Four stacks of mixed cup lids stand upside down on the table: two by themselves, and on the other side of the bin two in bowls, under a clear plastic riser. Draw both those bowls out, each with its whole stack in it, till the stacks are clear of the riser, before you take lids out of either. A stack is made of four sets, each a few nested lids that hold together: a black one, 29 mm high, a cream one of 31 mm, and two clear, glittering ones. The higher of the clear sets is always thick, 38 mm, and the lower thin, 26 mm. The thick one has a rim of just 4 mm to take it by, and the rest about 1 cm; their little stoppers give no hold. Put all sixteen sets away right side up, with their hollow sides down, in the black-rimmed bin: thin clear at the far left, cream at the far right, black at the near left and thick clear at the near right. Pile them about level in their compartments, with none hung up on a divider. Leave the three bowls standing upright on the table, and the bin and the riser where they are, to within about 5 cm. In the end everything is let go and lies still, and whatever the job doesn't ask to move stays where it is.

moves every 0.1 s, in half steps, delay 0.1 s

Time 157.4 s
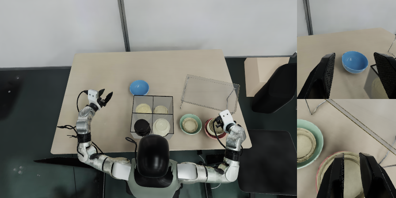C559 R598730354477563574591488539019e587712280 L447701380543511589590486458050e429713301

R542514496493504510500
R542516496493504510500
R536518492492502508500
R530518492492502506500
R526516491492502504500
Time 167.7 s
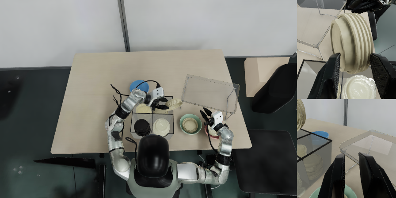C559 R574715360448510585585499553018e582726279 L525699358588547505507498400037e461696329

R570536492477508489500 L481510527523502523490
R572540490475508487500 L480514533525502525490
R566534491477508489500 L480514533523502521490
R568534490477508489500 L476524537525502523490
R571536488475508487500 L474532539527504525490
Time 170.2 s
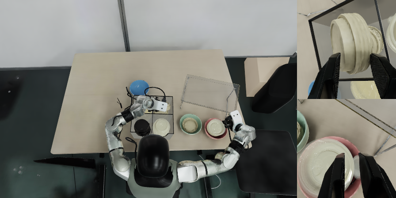C559 R610739355469568567592504538018e586709292 L517729370553579530477547415036e460699330

R508494496 L495494512504496500490
R506496496 L497492510
R504498498 L498492508
L500492506
L500494504
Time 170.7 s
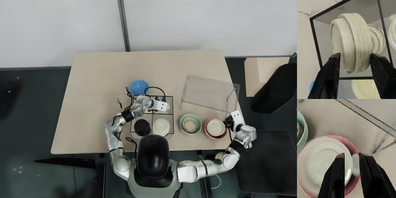C559 R611739354471568567593503537018e586709292 L516729371552579531478548415036e460699330

L500496502
hold
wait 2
R502524498
R504548498 L500500500
R502552500 L504528508
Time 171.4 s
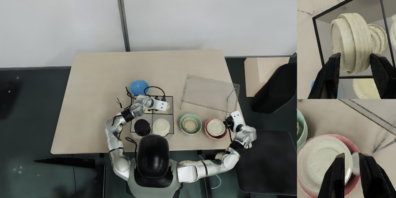C559 R611741354470568567593504538018e586710291 L516729371553579532478549415036e460699330

R500542500 L509558514
R500526500 L509560512498502502490
R498518500 L502546508
R496512500500500500482 L500524506
R496512500498500500482 L500516502
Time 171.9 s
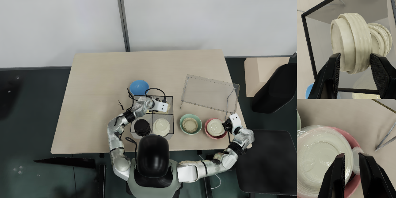C559 R612747353471568567593503537013e585713292 L518736374553579532479549415036e462703330

R494508502500498502493 L502508502500500502514
R494508500 L502506504
R494504500 L502504502498502502508
R494500500
R494484500 L492490494
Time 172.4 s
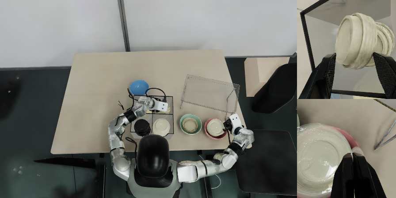C559 R612747353471568568593502537002e585713292 L518737375552579532478549415047e463703330

R496468500 L483478489
R476448505508498506499 L485472485490496493500
R455438514519496511499 L497470482479492481500
R455446518521494511499 L503480486479492481500
R447440525527494513499 L503476484477490479500
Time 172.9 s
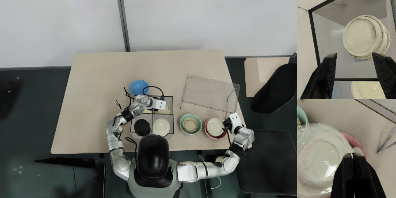C559 R608741353469566568592504539002e587711288 L516732373555578530483546413046e461702330

R443440523527496515499 L505474482475490477500
R449448517523496513499e503498474 L505478484477492481500
R443446521527494515499e501502480 L507474480477492479500
R439446519527494515499 L507470476473490477500
R445450519525494513499 L507472478477492479500
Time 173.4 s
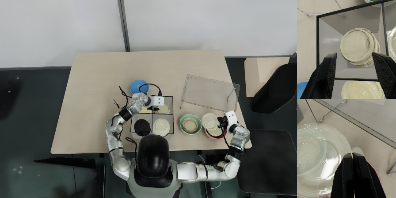C559 R598732357462552576591505542002e587712282 L516726371564573524496534406046e460701329

R443448517525494513499 L509468474475494477500
R437444517529496515499 L509460472473492473500
R423438518533494518499 L510452465468492470500
R421436516533492516499 L510450463468492468500
R423438516533492516499 L506450466466492468500
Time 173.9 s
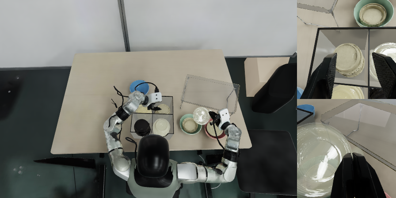C559 R583722361455533583589505546002e586717280 L518717367575564516508516402046e458700329

R421438516533492514499 L504452468466492466500
R423440514533492516499 L504454470466492466508
R425442512533492514499 L503456472466492466508
R427446512533494514499 L503456474468492466509
R425448512533492512499 L501460476468494466505
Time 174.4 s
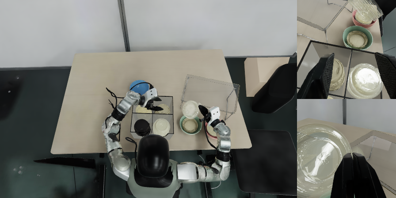C559 R567710365449509585586502551002e583725283 L518707362588546511517490402054e456702328

R430452510533492512499 L501466478470494468508
R440458507531492510499 L501472482472496469506
R456470504522494507499 L503480484479498475500
R464474504520496505499 L505484486481500479500
R468478504518496505499 L505488488483500481500
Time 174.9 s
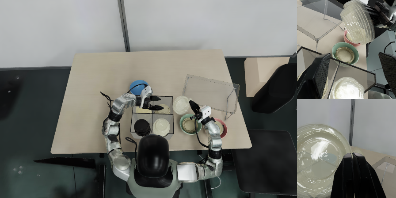C559 R555702366445488582583497555002e579731288 L517701361595529511520469407063e455706328

R472480503518496505499 L507490488483502483500
R476482503516498503499 L505494490485500485500
R482486503512498503499 L505496490489502489500
R482486501514498503499 L505498490489502487500
R482486501516496505499 L507498490487502485500
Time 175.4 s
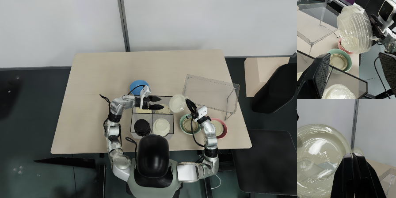C559 R550699367444479580582494556002e576734290 L517699360597519512519458411063e455710328

R482486499518496505499 L507498490485500483500
R482488501518496505499 L507496490485500483500
R488492501512498503499 L505496488489502489500
R492494500508498502499 L505498488496504492500
R494494498 L505500488498506498500
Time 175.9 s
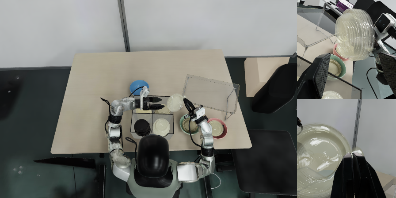C559 R547698367443470576582490557002e573736291 L518698360599510513517449415063e456714327

R496494500 L505502490498506498500
R496496500 L505502490
R496496500 L505502490
R496496500 L506502492
L504502494
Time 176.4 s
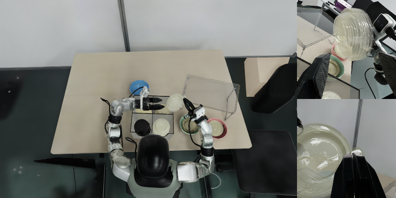C559 R547697367443468576581489557002e573736291 L518698360599510512515449416063e456714327

L502502496
hold
hold
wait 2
L510498501506496506500
L520496501511492509500
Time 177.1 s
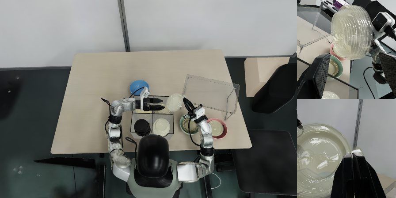C559 R546697367443468575581489557002e573736291 L519699359599510511515449415063e456715327

L528492501515490513500
L528490499515490515500
L522494501511492509500
L516498501506496504500
L508500504502498500495
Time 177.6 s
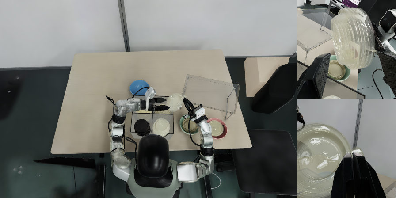C559 R546697367443468575581489557002e573736291 L524698359597517518523457413063e460713328

L504498504502498500495e492492500
L500500506500498502460e492492498
L500500502500500502460
L502498502500500500460
L500498500500500500460
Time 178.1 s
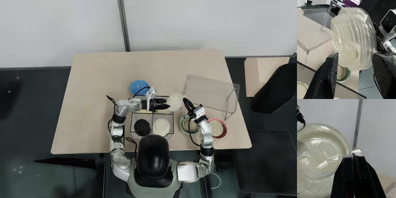C559 R546697367443468575581489557002e573736291 L525698359597517518524458413041e459713329

L500496500500500500460
L500496500500500500460
R500500498500500500517
R502500498500500500517
R511498483500500500513
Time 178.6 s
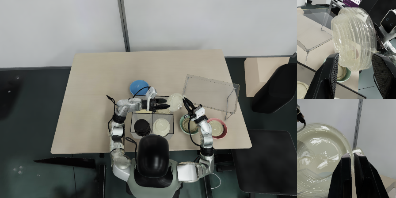C559 R546697367443468575581489557011e573736291 L525698359597518518524458413041e459713329

R524496471
R530500468490502497500 L498502502514504505490
R533502474482504493500 L496506502529510515490
R539516480476506491500 L494514506539510522490
R549526483474506491500 L492520504541512524490
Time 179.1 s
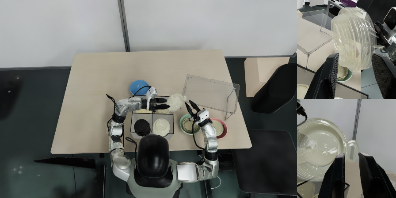C559 R551698362443475578582490556018e576734286 L525697359597519515521467408041e458711329

R557536485474508491500 L492524500541512524490
R563538487474508491500 L490524497541512524490
R567544488474508493500 L492524492541512524490
R569544488474508493500 L490522493541512524490
R572546490474510491500 L489522491543512524490
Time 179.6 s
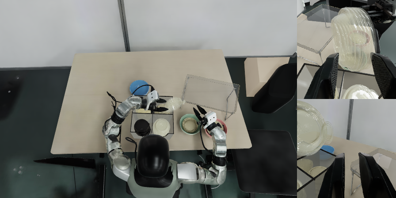C559 R563706359446496584584495554018e581729279 L524701357595530512514498401041e455707328

R574548492475510489500 L487522491543512522490
R576550492475512489500 L487524489543512522490
R578552492473512489500 L485526489541512522490
R576548492475512487500 L483528487541510522490
R576548492475510487500 L483526487541512522490
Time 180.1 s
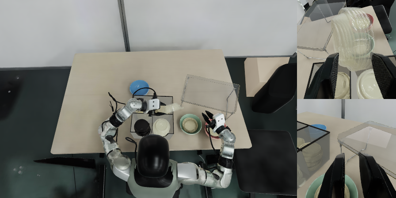C559 R577718357451516585587500550018e583724275 L522705353591541512500529404041e450705326

R574552492473510489500 L483526487541512522490
R574554492471512489500 L483526489541512522490
R572554492471512487500 L481526489541510522490
R570550492473510487500 L481526489541510522490
R570550492473510487500 L482526491541512522490
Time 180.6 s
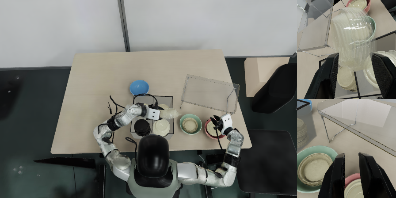C559 R591729356458537583589503545018e586719277 L519710348585550517484555418041e446704323

R570550492473510487500 L482526493541512522490
R568550490473512487500 L484526495541512520490
R561548489473510487500 L486526495539510520490
R546534490480508491500 L490520501529506513490
R540528490482508491500 L490516505525504511490
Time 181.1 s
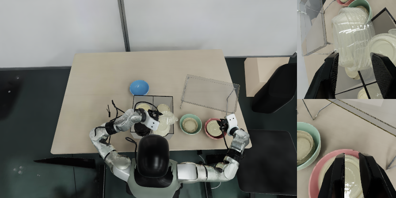C559 R602739355465554577592504539018e586715282 L516715345579556523466572439041e442703320

R538524490484508493500 L490514507523504511490
R536522492485508491500 L490514507523504511490
R534520490488506493500 L490514507520502509490
R524512491492504494500 L492508508514500505490
R522508493492504494500 L492510508512500505490
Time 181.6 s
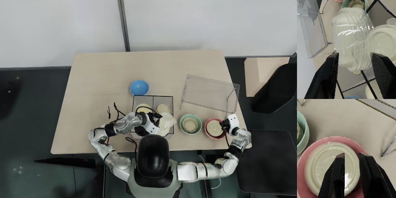C559 R608745354469562572593504536018e586714287 L515717344577558527458577453041e441703319

R520508493490506493500 L495510510514500507490
R522510493488506493500 L492512508517500509490
R524512491488506493500 L493514510518502509490
R524510491488506493500 L493512510518502507490
R520506491492506494500 L495508510514500505490
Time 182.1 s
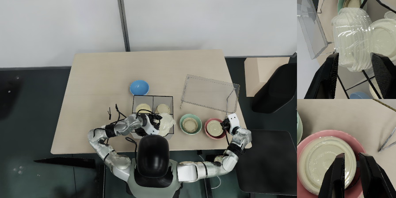C559 R610747354472568568594504534018e586713289 L515719343575559530453579462041e440703318

R514502493494504496500 L495504510506498502490
R512498493 L495502510
R512496495 L495500510
R510496495 L495502510
R512496495 L497500510
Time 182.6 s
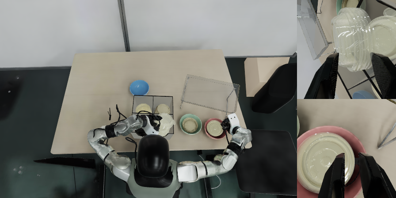C559 R611748354474570566594504534018e586713291 L515720344574559531451580465041e440703318

R508496498 L496498508
R506498498 L498498504
hold
hold
hold
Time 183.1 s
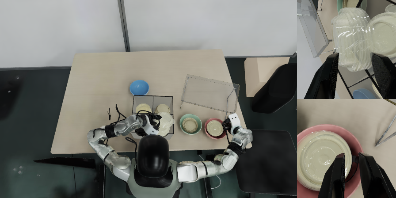C559 R612748353475571566595503532018e586713291 L514720345574559532452580465041e440704318

R500524506 L498526500
R501548510 L498552500500502498490
R500554508 L498556498
R500548500 L500540498
R502528498500500500483 L502518498
R498516500500500500483 L502510498
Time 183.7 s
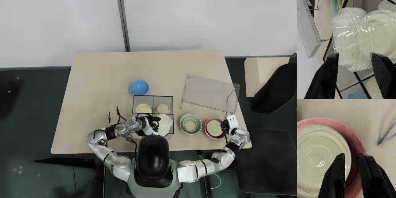C559 R612755354475571566595503533013e584715294 L513728345575558533453581465041e438707317

R496508500500500500493 L504500500500500500514
R494508500 L506496500498500500507
R494504498 L504496500498500500511
R496500498
R496470498 L490492493
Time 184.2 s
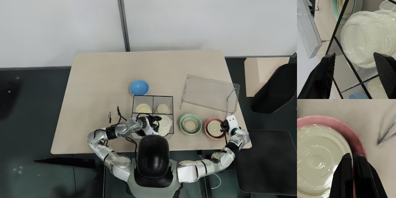C559 R612755354476571566595502533004e584715294 L514728346575558533453581465051e439707317

R496440498 L479482487
R478426507508498506498 L483474487486496497500
R459430516517498511498 L495474488470490492500
R443438523523498517498 L506472498459484486500
R437434529527498517498 L508470506457480486500
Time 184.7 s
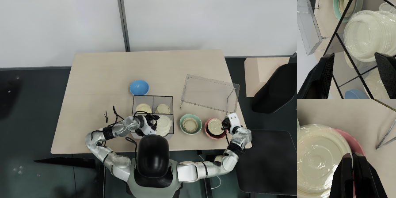C559 R609746354474569568595504532004e586713289 L511723345575559532457579456052e438705316

R433436530529498517498 L511466509457482486500
R431438528531498514498 L513464513457482486500
R429440524531496516498 L515464517455482484500
R429440522529496517498 L515464517455484482500
R431440520529496515498 L513464519455484482500
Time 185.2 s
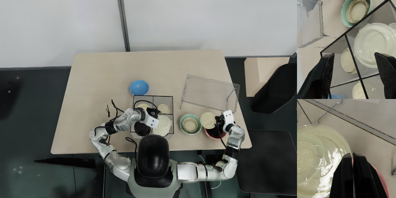C559 R596735359467552579594507534004e586716283 L514715348577559524472565430052e442703320

R431444518529496513498 L513462519457486482500
R433448516529494513498 L513464517457486482500
R435448513527494513498 L511466515457488480500
R435448511527494513498 L511468513459488480500
R435446511529494511498 L509468514459488478500
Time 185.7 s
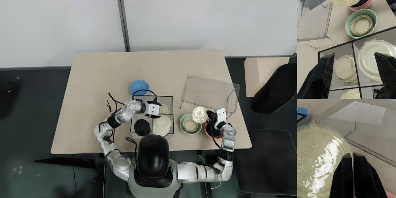C559 R582725364461533586592508539003e584722282 L517708353582555516489543410052e448702324

R434448509529494511498 L507468510459490478500
R434450509528492509498 L506470508459490478500
R434450507526492509498 L506472504461492476500e518508509
R436452507526492509498 L506474502461492476500e517512509
R436454505526490509498 L502476502461492474500
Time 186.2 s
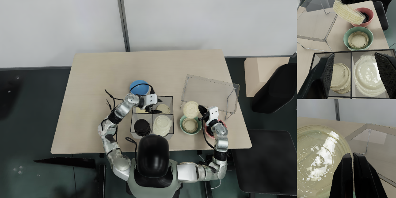C559 R569715367456513589590506544003e581728285 L518703357589545510504515401052e452702326

R436456505528490507498 L500478502461492476500
R438456505528490507498 L502482498461494474500
R440458505528490505498 L504482496463494474500
R448462505526492505498 L506484494463494474500
R454468502524492503498 L506484494467496478500
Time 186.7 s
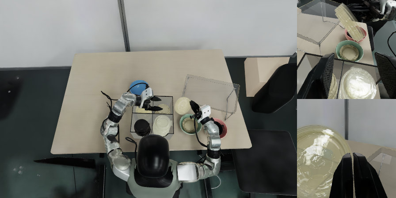C559 R556706369450493586586501551003e577732289 L517701359595530508513485402052e453706327

R464476500518494501498 L506486492475498481500
R470480500516494501498 L505486490479498483500
R474482499516494501498 L507488490481500485500
R476482499516494501498 L507488488483502485500
R480484499514496501498 L507490490485502487500
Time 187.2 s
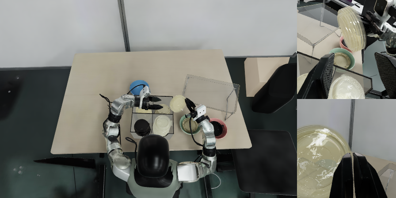C559 R550701369446482582584496554003e574735292 L517700360598520509516465408052e454710327

R486490499508498502498 L507492490489502491500
R484490499510496501498 L507490488487502489500
R482488497514494501498 L507490488483500485500
R480486497518492503498 L509490487479500483500
R486490497514494501498 L509488487485502487500
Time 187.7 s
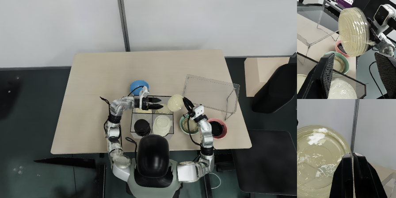C559 R546699369444475579582492556003e572736293 L517700361599513511516453413052e455713327

R492494498508498502498 L507488488494504492500
R494496498 L505490488498506496500
R496496498 L507492488500506498500
R496496496 L507494488500506498500
R496496496 L507492486502506498500
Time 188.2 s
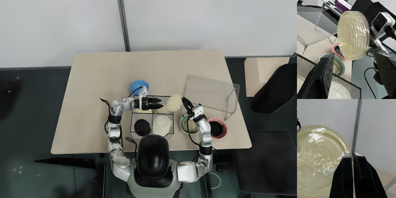C559 R545699370443472577582490557003e571737293 L517699361599509512515448416052e456715327

R496496496 L505494488
R498496498 L506496492
L504498496
hold
hold
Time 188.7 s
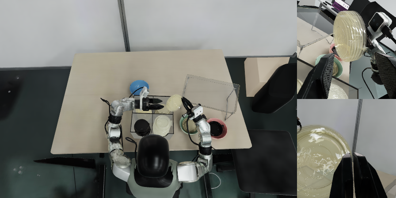C559 R545698369443471577582490557003e571737293 L518698359599508510513448415052e456715327

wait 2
L522502499510498507500
L546504498519494515500
L544506498517494513500
L526506505508494508500
L509504510502496502492
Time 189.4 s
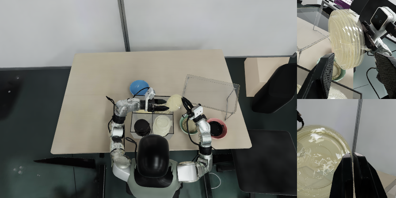C559 R545698369443471577582490557003e571737293 L524699357598513511516455412052e460714328

L504502508502496502492
L500502508500496500460
L498502506500498500460
L498498502500500498469
L498500502500500498471
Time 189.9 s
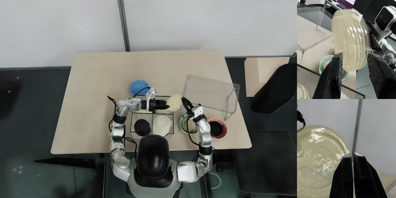C559 R545698369443471577582490557003e571737293 L525699358598515513518456412030e460714328

L500498502500500500471
L500498502500500500471
R500502500500500500516
R500502500500500500516
R511498483500500500512
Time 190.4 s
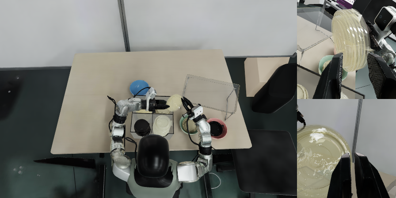C559 R545698369443471577582490557011e571737293 L525699358598514513518456412030e460714329

R520494469
R526498465484506497500 L496504504511500511490
R527504473472512495500 L492508506519502521490
R535522478462518496500 L485514511526504531490
R545538480458520496500 L481520513526504533490
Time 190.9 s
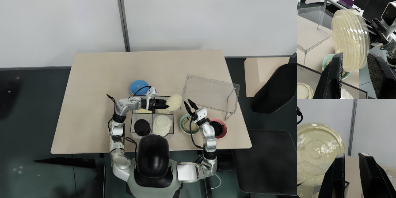C559 R550699364447480583585493553018e575735288 L525698358597520512518464408030e459711329

R557548481458520496500 L475524517524502533490
R561552481460518496500 L473526517524502531490
R549540487472512497500 L477520515517502521490
R554542489474512499500 L477518513515502519490
R559546489474514497500 L475516513515502521490
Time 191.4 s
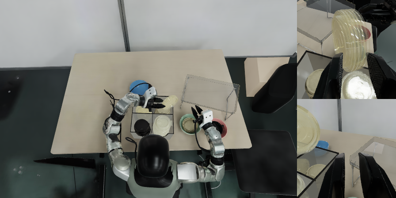C559 R561708361459506591591503541018e580730282 L520702360592537513520484403030e456703328

R561550487472514497500 L471516516517500521490
R563550487472514497500 L467518518517500521490
R569552486472516497500 L465520518519502521490
R573554486472516495500 L465518516519502523490
R575554486472516493500 L463518516519502523490
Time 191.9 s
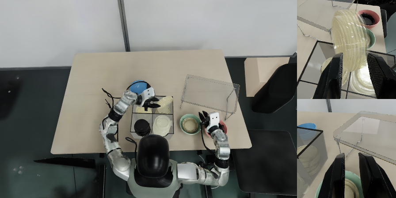C559 R574720358467525591594509531018e582726277 L514704363586549516519500402030e453700327

R575554486472516493500 L461518518519502523490
R575554486472516495500 L459518520519502521490
R573556484470518496500 L459520520519502521490
R575556482470518494500 L457520520519502523490
R569552482470516494500 L459518518519502521490
